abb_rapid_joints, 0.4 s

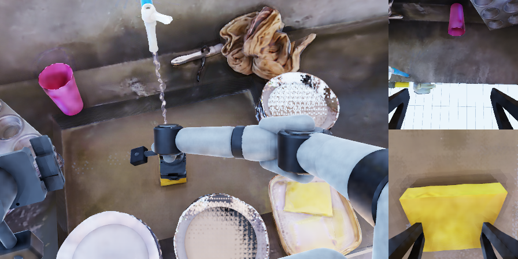R joints -40 1 -73 -66 3 64 -38, 411 33 20, -2 0 -100, 98 -20 -2, 56. L joints 44 73 122 -139 18 -68 -82, 275 258 495, 79 0 -62, -3 100 -3, 89. Camera 22 70 906, 49 -12 -86, -24 -97 0
T_ROB_R: MoveAbsJ [-40.2,1.0,-73.4,-66.4,3.3,63.9,-37.9], vmax, fine, tool0;
T_ROB_R: g_MoveTo 55.9;
T_ROB_L: MoveAbsJ [43.7,72.8,122.3,-138.6,18.0,-67.6,-81.6], vmax, fine, tool0;
T_ROB_L: g_MoveTo 89.2;

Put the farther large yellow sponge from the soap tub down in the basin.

T_ROB_R: MoveAbsJ [-40.2,0.5,-73.5,-65.7,2.9,64.0,-37.5], vmax, fine, tool0;
T_ROB_R: g_MoveTo 89.4;
T_ROB_L: g_MoveTo 89.9;
